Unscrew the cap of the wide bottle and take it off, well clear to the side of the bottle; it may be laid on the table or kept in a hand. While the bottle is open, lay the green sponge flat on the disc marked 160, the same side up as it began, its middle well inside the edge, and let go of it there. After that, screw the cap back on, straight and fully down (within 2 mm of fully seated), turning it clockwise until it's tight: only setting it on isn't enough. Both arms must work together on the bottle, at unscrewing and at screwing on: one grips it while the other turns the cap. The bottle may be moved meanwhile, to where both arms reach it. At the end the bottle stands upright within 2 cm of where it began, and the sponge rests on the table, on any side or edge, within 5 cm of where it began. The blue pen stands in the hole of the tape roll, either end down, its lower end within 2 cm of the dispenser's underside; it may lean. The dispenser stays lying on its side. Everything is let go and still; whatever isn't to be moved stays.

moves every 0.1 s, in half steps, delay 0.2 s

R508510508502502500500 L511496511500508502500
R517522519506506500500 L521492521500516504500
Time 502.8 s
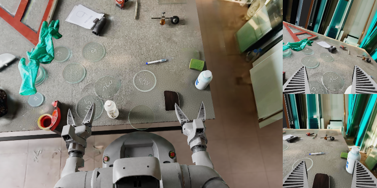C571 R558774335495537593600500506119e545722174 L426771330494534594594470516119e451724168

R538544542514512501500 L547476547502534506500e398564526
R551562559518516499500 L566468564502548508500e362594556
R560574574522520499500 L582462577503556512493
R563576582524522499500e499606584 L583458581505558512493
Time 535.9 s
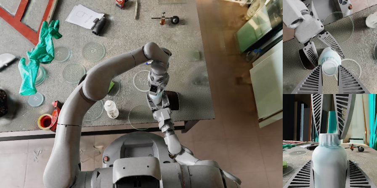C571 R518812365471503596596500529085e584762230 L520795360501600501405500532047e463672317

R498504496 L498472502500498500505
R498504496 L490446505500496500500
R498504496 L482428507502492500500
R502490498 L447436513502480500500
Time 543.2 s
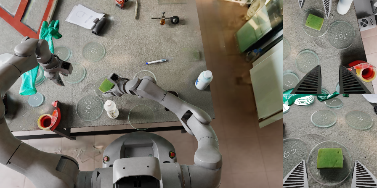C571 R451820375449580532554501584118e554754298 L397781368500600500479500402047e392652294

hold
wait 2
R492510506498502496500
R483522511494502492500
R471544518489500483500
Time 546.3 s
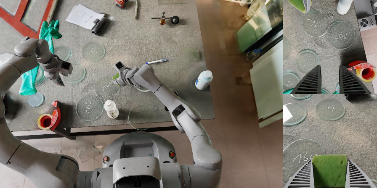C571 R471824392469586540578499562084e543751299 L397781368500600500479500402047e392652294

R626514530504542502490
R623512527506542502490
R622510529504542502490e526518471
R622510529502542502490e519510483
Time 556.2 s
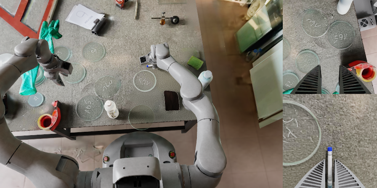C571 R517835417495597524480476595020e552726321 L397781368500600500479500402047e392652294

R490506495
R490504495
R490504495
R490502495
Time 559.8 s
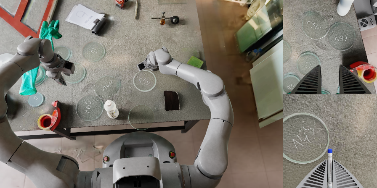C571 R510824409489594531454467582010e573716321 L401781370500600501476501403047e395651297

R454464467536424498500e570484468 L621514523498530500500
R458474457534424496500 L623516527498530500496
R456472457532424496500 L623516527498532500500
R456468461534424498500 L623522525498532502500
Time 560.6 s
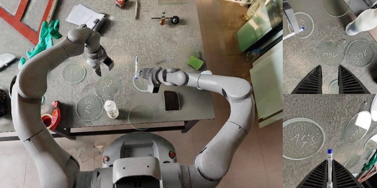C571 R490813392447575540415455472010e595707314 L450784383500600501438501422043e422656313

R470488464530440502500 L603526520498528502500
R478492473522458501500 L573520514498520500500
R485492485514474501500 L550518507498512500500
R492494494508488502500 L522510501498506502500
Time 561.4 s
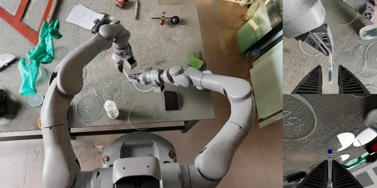C571 R480807383428564525446470421009e595707313 L476789389500600500421500439043e443669320

hold
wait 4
L500512500500500500495
L500522498500500500495
L500544498500500498493
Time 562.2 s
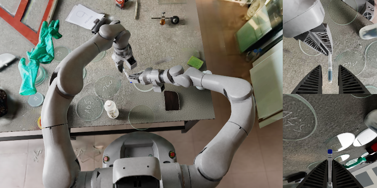C571 R480808383428564525446470421009e596707313 L476790389500600500421500439042e444669320

L500560498500502500495
L500558498500502500493
L502548496500500500495
L500532498
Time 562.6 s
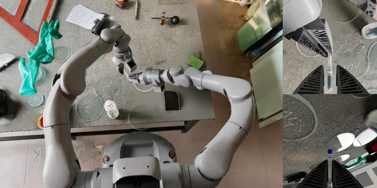C571 R480808383428564525446470421009e596707313 L476800389500600500420500440030e445674321

L500518500
L500508502502500500472
L500504504502500500472
L500500502500500498490e508498498
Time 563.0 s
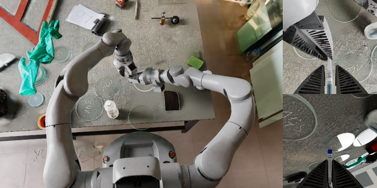C571 R480808383428564525446470421009e596707313 L477804388500600500420500440011e446677322

L498500502500498498490
L502496504500500500490
R500500500500500498495 L504498502
R500502500500500498495
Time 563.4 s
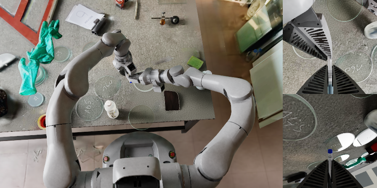C571 R480808383427564525446470421007e596707313 L476804388500600500420500440011e446677322

hold
hold
hold
hold
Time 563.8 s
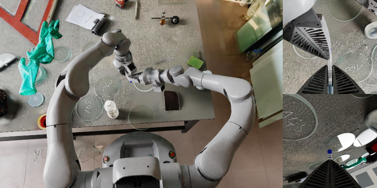C571 R481808383428564525446470421000e596707313 L476804389499600500420500440011e447677322

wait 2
R498500500500500500540
R498500500500500500540
R510490495500500502527
R523480491500500500507
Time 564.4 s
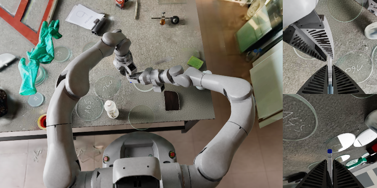C571 R480808383428565525446471421034e596706312 L477804388500600500420500440011e447677322

R545462489 L482498495502494502491
R559448485 L469498486504486502491
R551452491 L436496470504472504491
R536464496 L408494456506462506491
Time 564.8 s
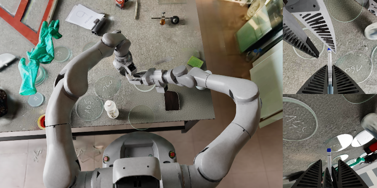C571 R486803380428565525446470421041e600703310 L475804387500600501422500438011e444674321

R518482499 L389492447508456508491
R508494500 L383490441506452508491
L379488441506450508491
L379490439506450508491
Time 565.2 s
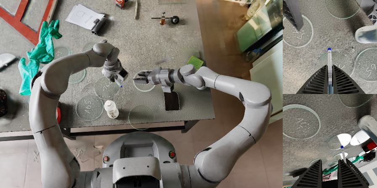C571 R492797379428565525446471421041e605699305 L454804376494600504445500416011e430661317

L384492437503450510491
L386494435503450510491
L384498433503450510491e422496467
L384498429501450510491e418506465
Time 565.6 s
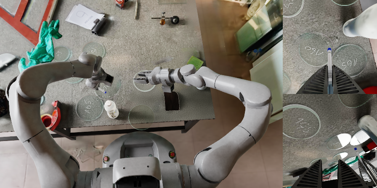C571 R492797379428565525446471421041e606699305 L431803363486599503479500402011e416654311

L386502425499450510491
L386502427497450510491
L388500427497450510491
L388500427497450510491
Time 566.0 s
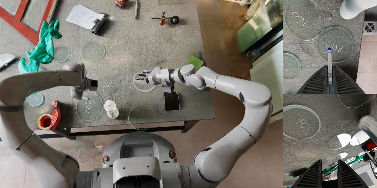C571 R492797379428565525446471421041e606699305 L410803350480598498510500400010e404654305

L388500427497450510491e438520458
L388500429495450510491e440524456
L388502425494448508491
L388502423494448508491
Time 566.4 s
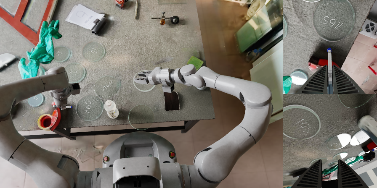C571 R492797379428565525446471421041e606699305 L387803336475596488544500410010e393657298

L398500432494452506491
L408500436494456506491
L435500454496468504491
L458502467498480502491
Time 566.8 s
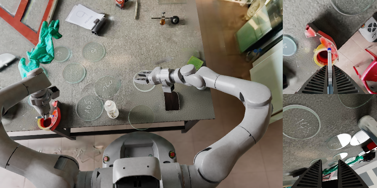C571 R492797379428565525446471421041e606699305 L363803320477594474574500433010e385661291

L481500483498490500491
L494500492
L496500496
L498502494
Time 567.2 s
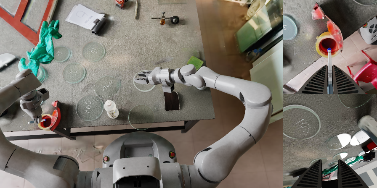C571 R492797379428565525446471421041e606699305 L358803317479593472580500440010e383663289

L498502494
L498500496
hold
hold
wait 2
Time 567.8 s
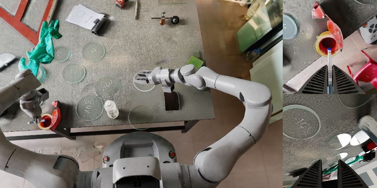C571 R492797379428565525446471421041e606699305 L357804316479593471580500440010e383663290

L500510500
L500520500
L498540500
L498556498
L496562494
L496560494
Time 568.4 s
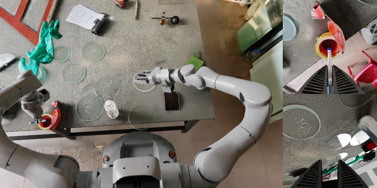C571 R492797379428565525446471421041e606699305 L357810317478593472580500440010e383667292

L498544494
L498532494
L500518500
L502512500
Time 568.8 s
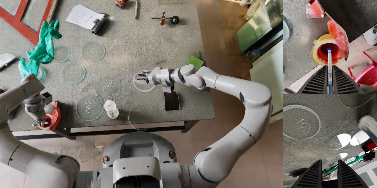C571 R492797379428565525446471421041e606699305 L356819316479593471580500440010e384673295

L502506502500500500531
L502504502500500500531
L502502502502500500522
hold
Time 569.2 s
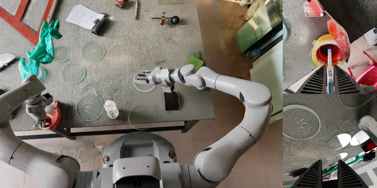C571 R492797379428565525446471421041e606699305 L356821316478593471580500440027e384674295

L504500502
hold
hold
hold
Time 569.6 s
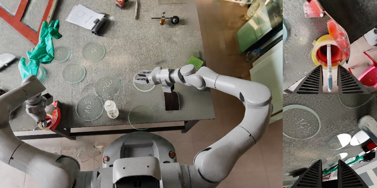C571 R492797379428565525446471421041e606699305 L356821316478593471580500440039e384674295

L502490502
L504480506
L509460511
L513444517
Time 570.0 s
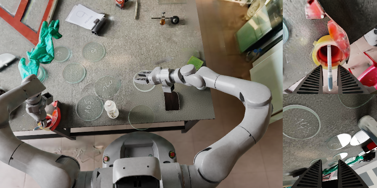C571 R492797379428565525446471421041e606699305 L357819317478593472580500440039e384672295

L513436523
L513436523
L509450519
L505466514
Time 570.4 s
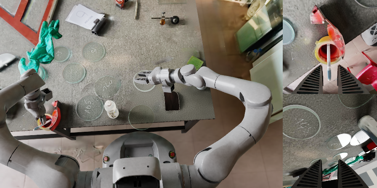C571 R492797379428565525446471421041e606699305 L360807320479593471580500440039e385667294

L502484506
L500494500e508494506
hold
L500498506
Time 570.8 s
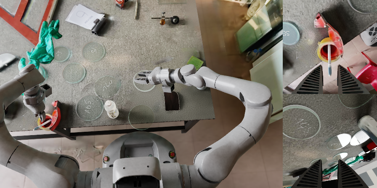C571 R492797379428565525446471421041e606699305 L361803321479593471580500440039e386663294

hold
hold
hold
hold
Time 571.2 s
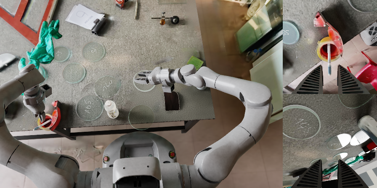C571 R492797379428565525446471421041e606699305 L361803321478593471580500440039e386662294

hold
hold
hold
hold
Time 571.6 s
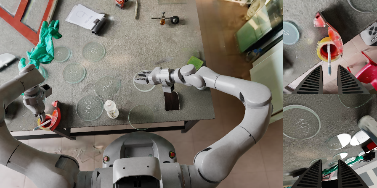C571 R492797379428565525446471421041e606699305 L361803321478593471580500440039e386662294

hold
hold
hold
hold
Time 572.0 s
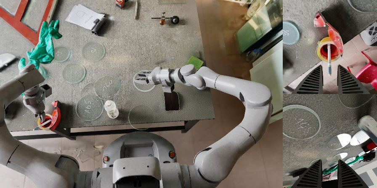C571 R492797379428565525446471421041e606699305 L361803321478593471580500440039e387662294

hold
hold
hold
hold
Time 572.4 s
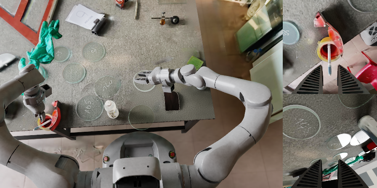C571 R492797379428565525446471421041e606699305 L361803321478593471580500440039e387662294

done
